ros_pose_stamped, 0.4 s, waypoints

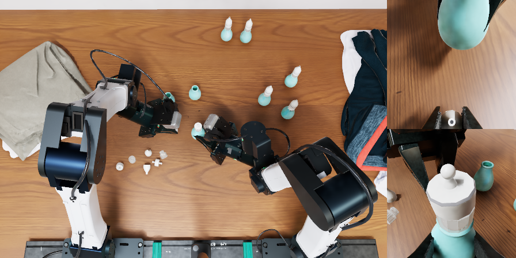R 306 7 70, 47 80 -36, 86 -51 -1, 27. L 328 78 41, -13 -73 -67, -98 19 -1, 18. Camera 24 30 908, 33 -1 -94, 0 -100 1
right_pose: {position: {x: 0.3058, y: 0.0066, z: 0.0695}, orientation: {x: -0.719, y: -0.406, z: -0.488, w: 0.284}}
right_gripper: {position: 0.0266}
left_pose: {position: {x: 0.3283, y: 0.0776, z: 0.0412}, orientation: {x: 0.580, y: -0.704, z: 0.263, w: 0.312}}
left_gripper: {position: 0.0184}

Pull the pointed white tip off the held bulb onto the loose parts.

right_pose: {position: {x: 0.3058, y: 0.0066, z: 0.0697}, orientation: {x: -0.719, y: -0.406, z: -0.488, w: 0.284}}
right_gripper: {position: 0.0165}
left_pose: {position: {x: 0.3262, y: 0.0816, z: 0.0199}, orientation: {x: 0.582, y: -0.703, z: 0.256, w: 0.318}}
left_gripper: {position: 0.0044}
